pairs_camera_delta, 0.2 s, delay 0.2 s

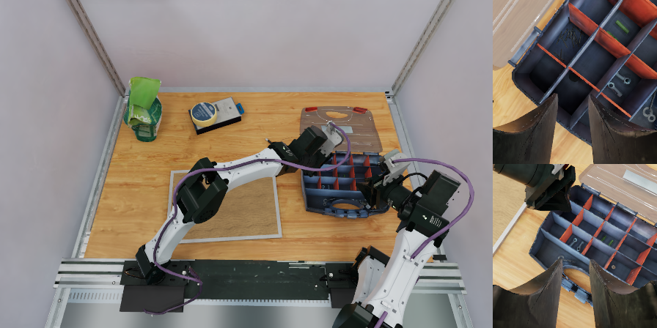R 323 53 819, -45 -49 75, 87 -45 23, 30. L 231 1 996, 63 -3 78, 55 72 -41, 29. Camera 969, -2 -49 -87

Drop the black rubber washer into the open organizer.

R: position x=+0 y=+0 z=+0 rotation rx=-0.2 ry=+0.0 rz=+0.1 grip=+1 | L: position x=-17 y=-19 z=-49 rotation rx=+3.5 ry=+4.5 rz=-2.7 grip=+1
